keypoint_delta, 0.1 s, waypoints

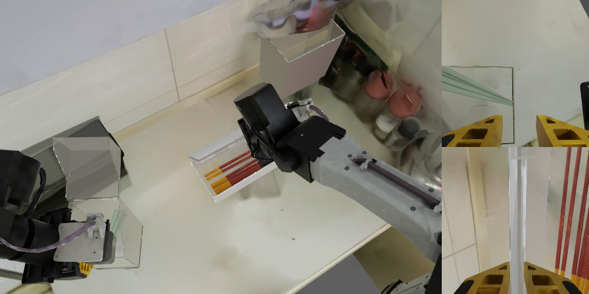R 69 665 353, -16 80 58, 42 58 -70, 5. L -216 610 94, 39 92 -2, 4 -4 -100, 24. Camera 806, 0 91 43, 100 0 0

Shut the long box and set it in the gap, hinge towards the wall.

R498497493501494507496490515 L503504497500502508501500499
